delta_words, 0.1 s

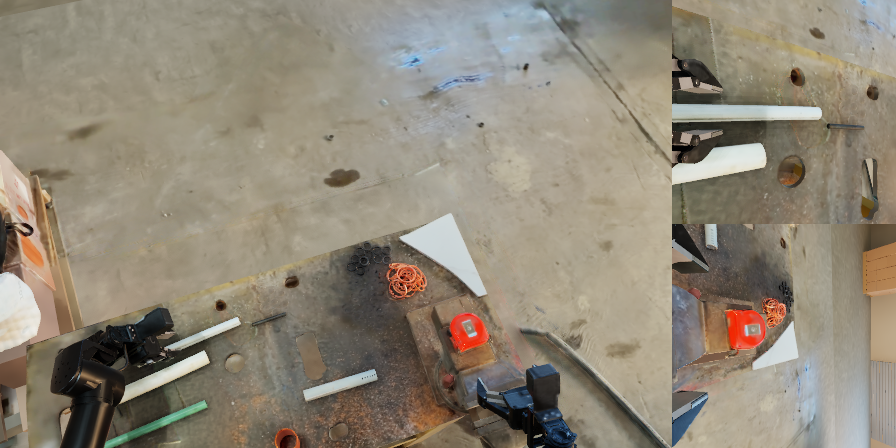R 338 1093 269, -18 58 80, 98 0 22, 107. L -393 1289 384, 42 86 27, 42 8 -91, 39. Camera 1337, 0 87 49, 100 0 0

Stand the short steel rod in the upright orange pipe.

L right 37 up 29 away 12 tipnear 1 tipleft 3 open 1
